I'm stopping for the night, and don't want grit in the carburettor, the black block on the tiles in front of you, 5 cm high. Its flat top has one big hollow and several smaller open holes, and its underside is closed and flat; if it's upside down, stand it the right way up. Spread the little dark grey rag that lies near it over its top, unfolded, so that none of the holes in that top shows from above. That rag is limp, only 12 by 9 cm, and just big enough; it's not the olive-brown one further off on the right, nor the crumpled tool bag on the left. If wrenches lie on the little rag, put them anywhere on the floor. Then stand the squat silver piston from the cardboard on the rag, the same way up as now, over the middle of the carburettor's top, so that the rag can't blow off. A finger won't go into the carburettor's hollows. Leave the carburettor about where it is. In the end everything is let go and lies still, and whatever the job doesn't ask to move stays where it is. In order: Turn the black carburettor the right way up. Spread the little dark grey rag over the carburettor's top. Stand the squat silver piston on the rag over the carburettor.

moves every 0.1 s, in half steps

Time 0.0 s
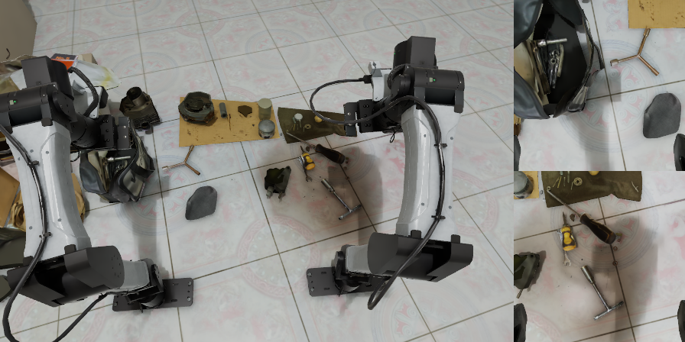C558 R561632364497588548600501504098 L419636355492588546599502512098

L526514504496502500500
L554526507492506501500
L571536510490506501500
L571534512492502503500
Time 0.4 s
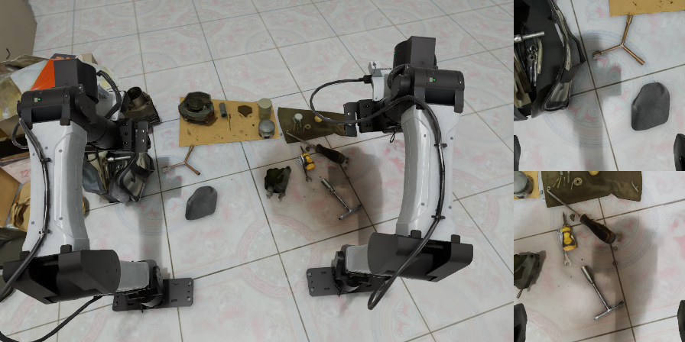C558 R561632364497588548600501504098 L430641356496591541600502504098

L567532512492498503500
L565534514492496503500
L565538516492496503500
L567540516492496503500
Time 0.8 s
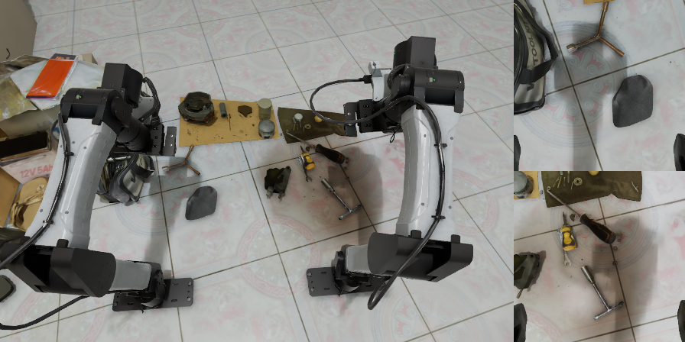C558 R561632364497588548600501504098 L443648357497593536600504499098

L567538516492496503500
L567538518492496503500
L569540518492498503500
L571540516490498503500
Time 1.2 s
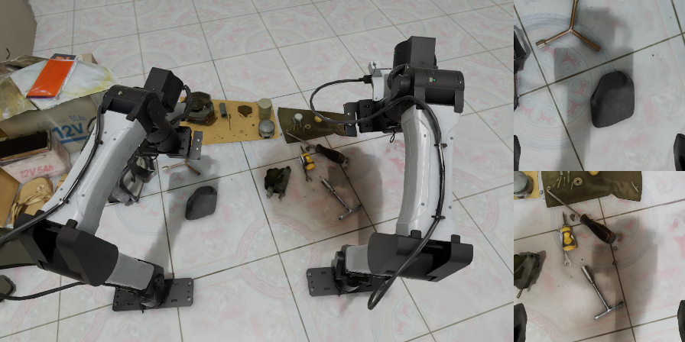C558 R561632364497588548600501504098 L456654358497595530600505494098

L571540516490498501500
L573536518492498501500
L575532520496500502500
L576526523496500502500
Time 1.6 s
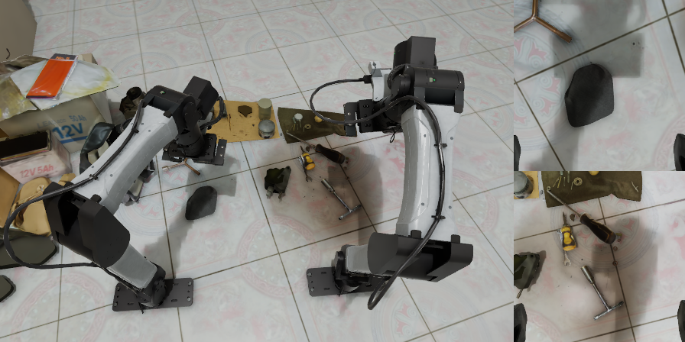C558 R561632364497588548600501504098 L468663358496598520599506490098

L578520527498500500500
L580520529498500498500
L580522527498502498500
L584524525498502498500
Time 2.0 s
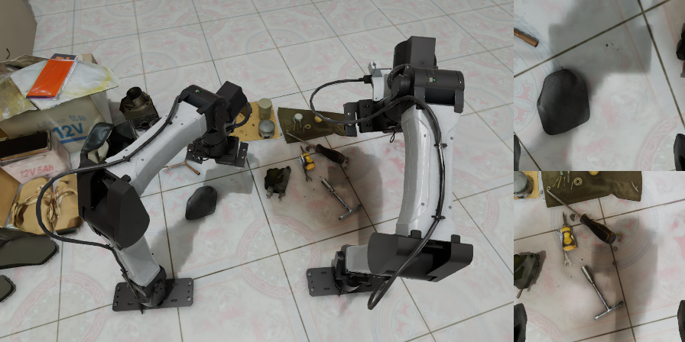C558 R561632364497588548600501504098 L480670360494599515599508486098

L586524523496504498500
L588524524496504496500
L588526522494504496500
L587528517492504495500
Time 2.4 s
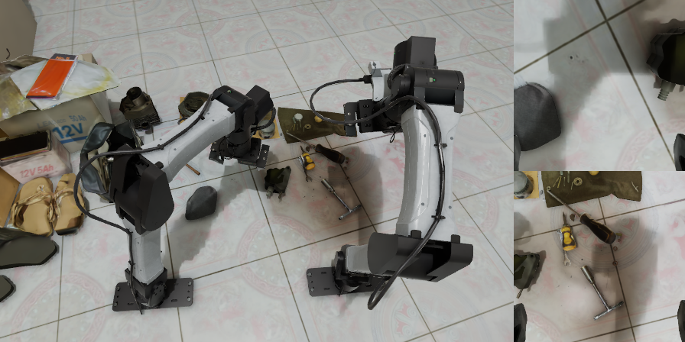C558 R561632364497588548600501504098 L493676364495599511598507481098

L587528515490504497500
L587530513490504497500
L585528513492504497500
L563518509494502496500
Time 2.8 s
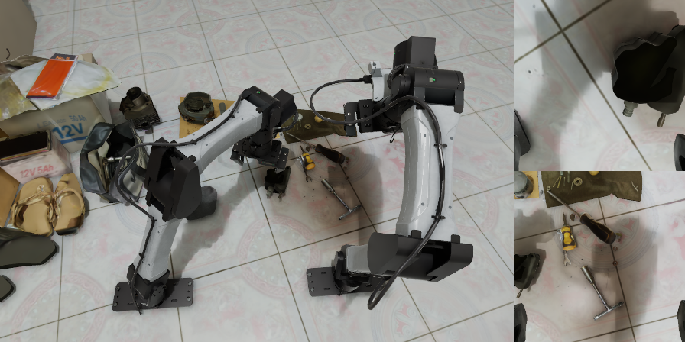C558 R561632364497588548600501504098 L506682365494600505597507477098

L553514509496502496500
L547508508496500496500
L547510508
L544514504496502498500
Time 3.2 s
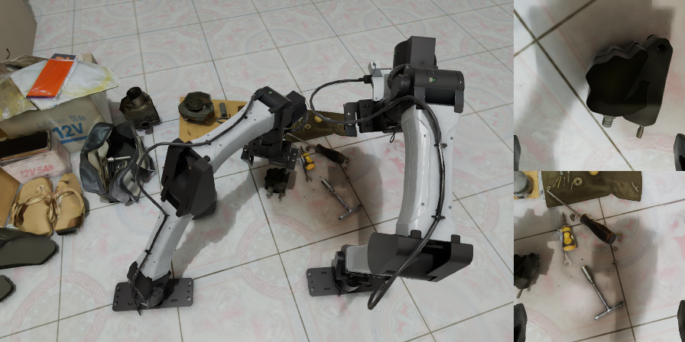C558 R561632364497588547600501504098 L511684366495600503597506476098

L536512503
L532508505
L528506504498500498500
L528504504
